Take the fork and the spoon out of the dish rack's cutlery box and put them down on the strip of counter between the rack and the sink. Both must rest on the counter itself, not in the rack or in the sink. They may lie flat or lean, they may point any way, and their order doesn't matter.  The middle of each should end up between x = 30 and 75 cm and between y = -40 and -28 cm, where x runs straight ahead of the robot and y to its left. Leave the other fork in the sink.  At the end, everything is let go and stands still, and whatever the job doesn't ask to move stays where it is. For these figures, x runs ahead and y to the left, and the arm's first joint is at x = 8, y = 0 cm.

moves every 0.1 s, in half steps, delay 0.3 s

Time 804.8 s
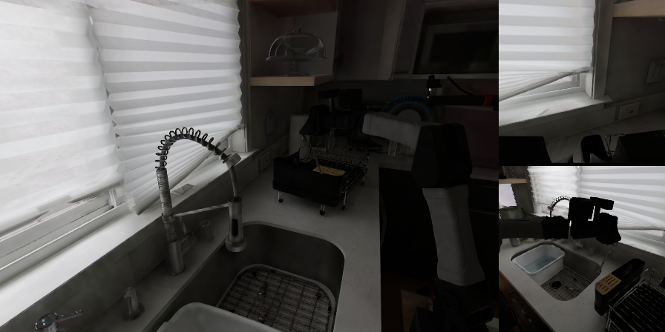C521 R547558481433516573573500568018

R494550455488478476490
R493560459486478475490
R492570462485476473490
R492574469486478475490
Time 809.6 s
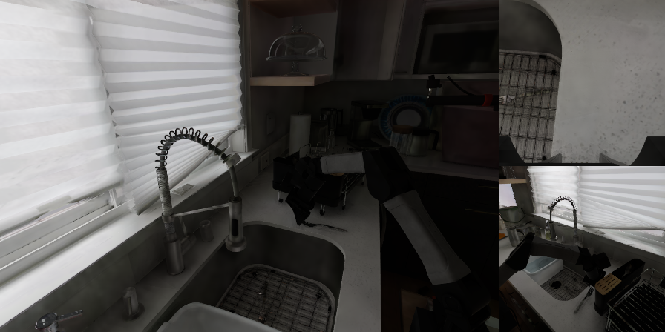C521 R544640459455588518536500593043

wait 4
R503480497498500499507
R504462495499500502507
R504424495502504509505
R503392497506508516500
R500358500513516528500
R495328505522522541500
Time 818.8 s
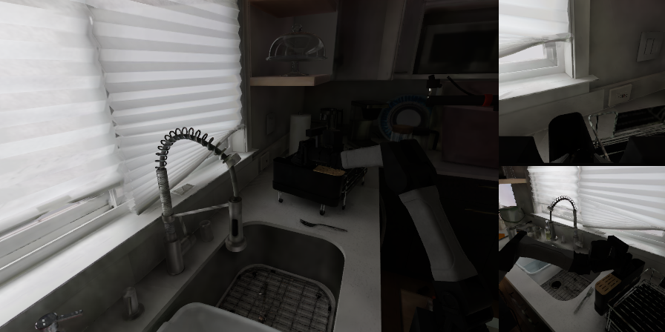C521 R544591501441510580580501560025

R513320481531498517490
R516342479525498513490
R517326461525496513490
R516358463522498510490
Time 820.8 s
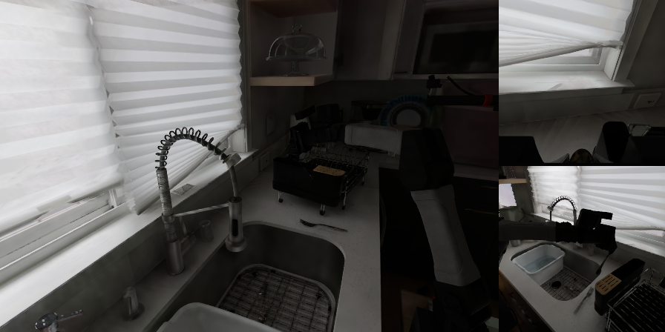C521 R533576479430529565565486575025

R507600481488486461490
R509598482490486462490
R511596484490486460490
R509596488492488461490
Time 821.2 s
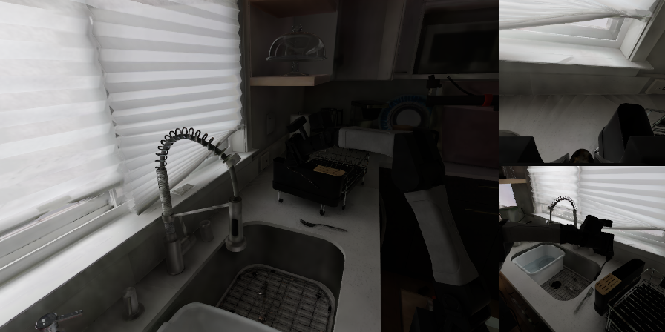C521 R532589476432544558556481580025

R511596489494490461490
R511596489495490464490
R513570489498492470490
R513572491497494472490
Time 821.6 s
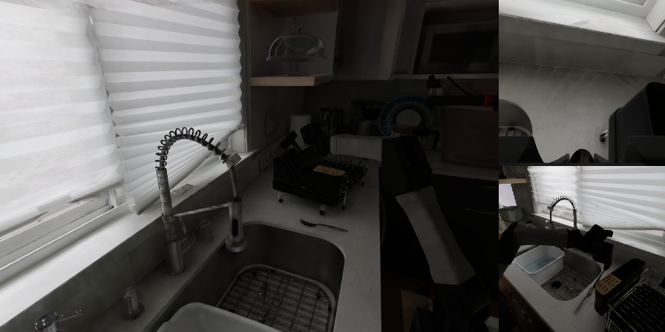C521 R532604475437558551548477585025

R514576493497496474490
R512584495497496474490
R510580492496496476490
R510572494495496480490
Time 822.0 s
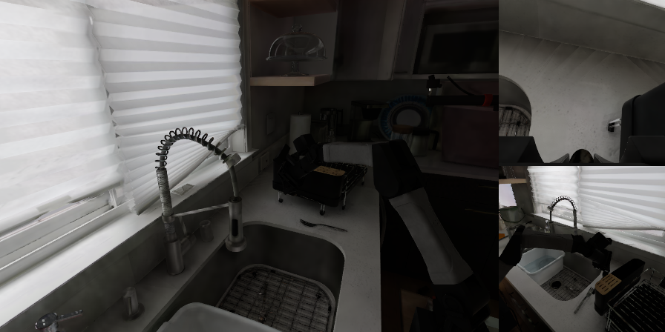C521 R532616475443567548542473587025

R508560494498498483490
R509550496497498487490
R507542496499498489490
R507536498501498490490
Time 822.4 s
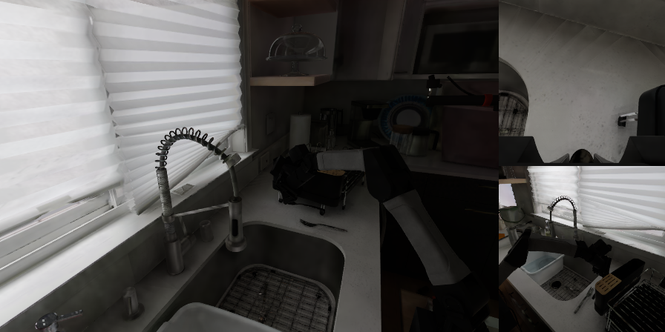C521 R533627474449573546538471588025

R505530497500498492490
R503528497500498492490
R504530495500498494490
R504532495500498494490
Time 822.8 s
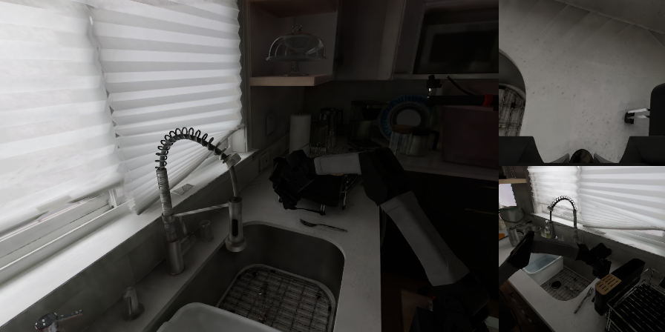C521 R533632475452575545537471588025

R503530497500498494490
R504526495500498494490
R504522493500498494490
R504516493
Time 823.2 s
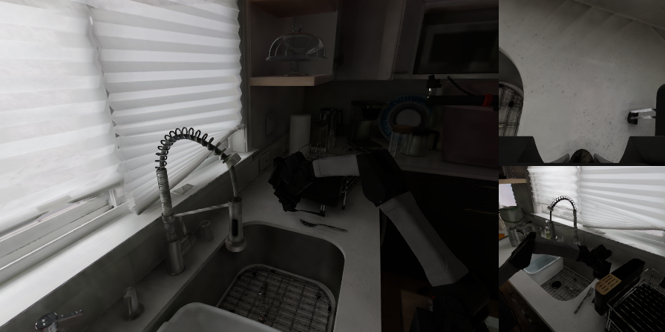C521 R533635475453576545537470588025

R506512493
R506512493
R506512491
R506510491
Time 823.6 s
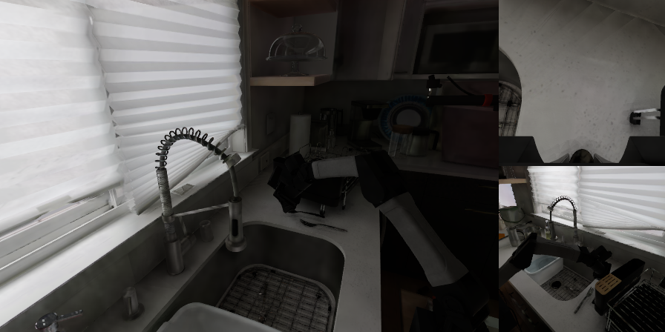C521 R533637475454576546537470588025

R504504495
R501496498
R498490501
R498490501
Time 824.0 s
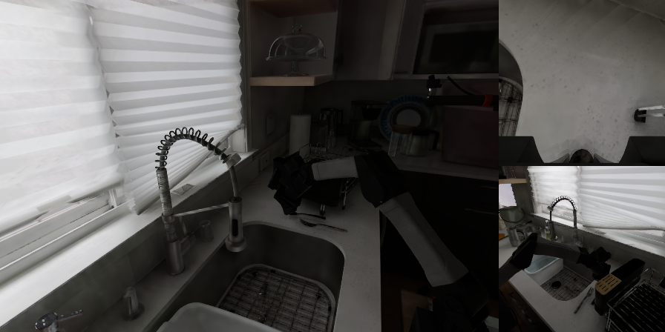C521 R534639474455577545536470588025

R498490501
R499490502
R499490502
R499490502
R499492502
R499492502
R499492502499500502522
R499492502499500502522
R499492502499500502521
R499492502
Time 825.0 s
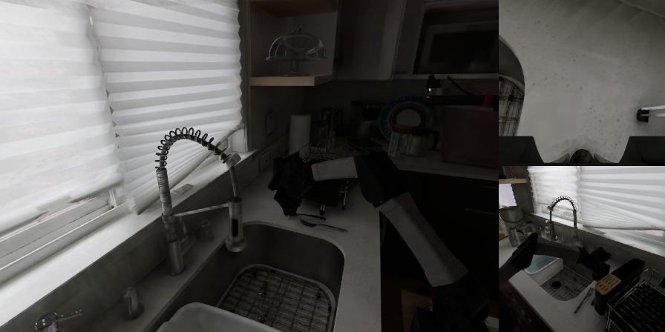C521 R534639474455577544535470589025

R499492502
R498492501
R498494499
R500482494
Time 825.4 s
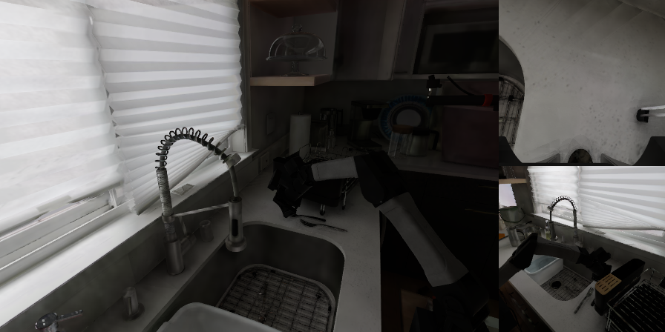C521 R534639474455577544535470589046

R503468490
R507438481
R511406476
R516382465
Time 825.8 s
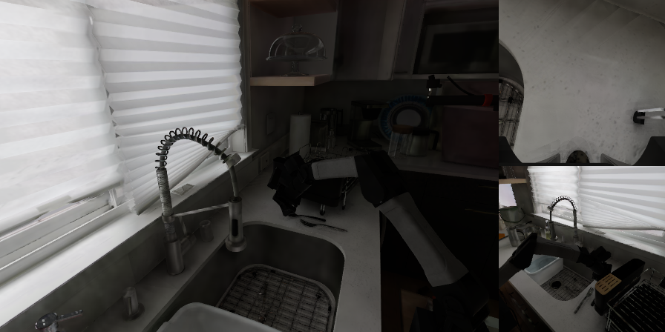C521 R534638474454577544535470589046

R519372460
R520392458
R520422458
R515468467
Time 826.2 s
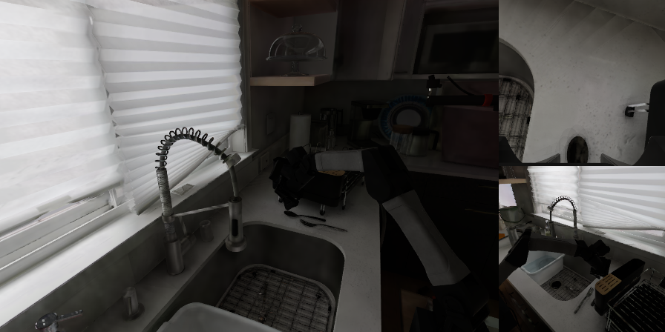C521 R535626471455577544535470589046

R511504476493500496500
R507522483491500495500
R504522486493500496500
R503522488493500496500
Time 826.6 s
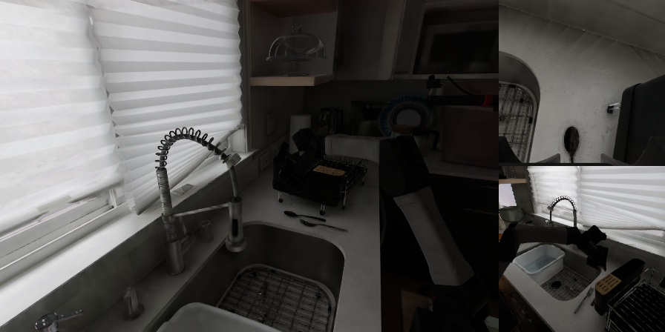C521 R537610468453574547536467587046

R503520490495500496500
R503518490
R502518492
R502512494
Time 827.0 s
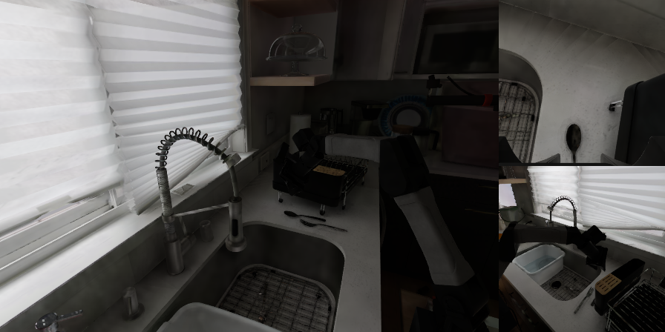C521 R538611467453576546535468588046

R499504498
hold
hold
hold
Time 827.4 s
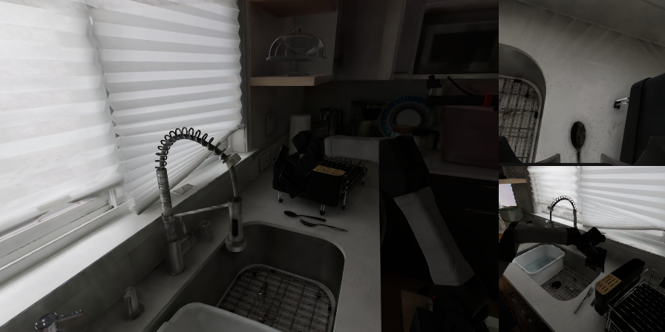C521 R538613465454577544535470589046

hold
R501498504
R501498504
R501498504
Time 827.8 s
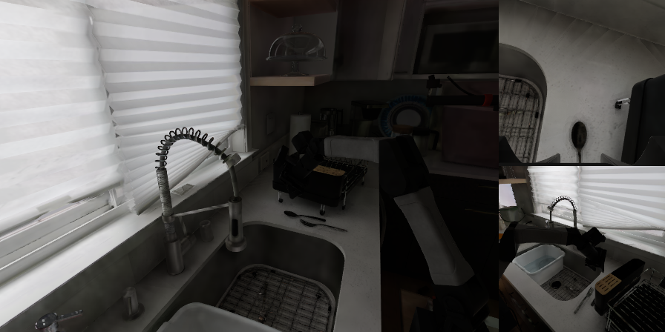C521 R538613465454577544535470589046

R501498504
R501498504
R501498504
R501498504
